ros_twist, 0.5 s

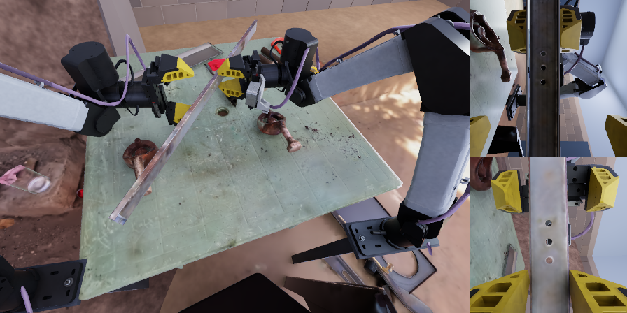R 381 -26 175, -1 100 -2, 2 2 100, 32. L 327 50 180, -3 -100 0, 2 0 100, 94. Camera -35 17 481, 52 -12 -85, -14 -99 6

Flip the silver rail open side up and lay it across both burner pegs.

right_twist: {linear: {x: 0.000, y: 0.000, z: 0.000}, angular: {x: 0.00, y: 0.00, z: 0.00}}
right_gripper: {position: 0.000}
left_twist: {linear: {x: 0.003, y: -0.033, z: -0.001}, angular: {x: -0.01, y: 0.00, z: 0.00}}
left_gripper: {position: 0.094}
